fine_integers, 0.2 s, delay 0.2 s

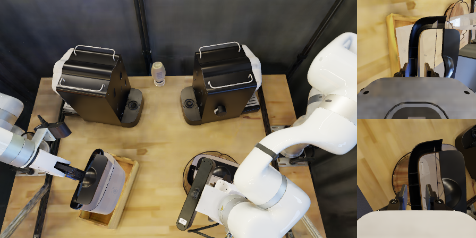R -224 -160 261, 37 13 -92, 86 -43 29, 32. L -146 271 211, -18 -56 -81, -24 -77 59, 32. Camera -327 -55 1004, 43 -1 -90, -4 -100 0
-22370,-15953,26114,25045,16274,6015,3160,-14595,27059,21071,24873,-3829,-1316,3183

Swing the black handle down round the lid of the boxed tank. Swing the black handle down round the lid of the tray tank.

-22466,-16092,25750,24959,16316,5917,3096,-14489,27061,20275,24881,-3840,-1238,3100
